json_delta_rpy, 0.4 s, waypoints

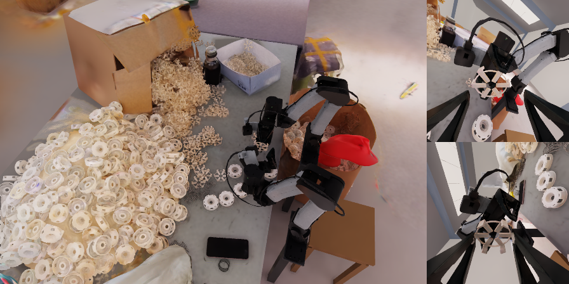R 231 -29 195, 0 100 0, -1 0 -100, 63. L 221 4 191, -5 -100 -1, -86 4 52, 91. Camera 187 743 1162, 19 -59 -79, -95 -31 0

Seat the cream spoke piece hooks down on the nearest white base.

{"right": {"position": {"x": 0.1, "y": 0.0, "z": -0.3}, "rotation": {"roll": 0.0, "pitch": 0.1, "yaw": 0.0}, "grip": 0.50}, "left": {"position": {"x": 11.4, "y": -12.6, "z": 4.5}, "rotation": {"roll": -0.3, "pitch": -1.6, "yaw": 1.5}, "grip": 0.92}}
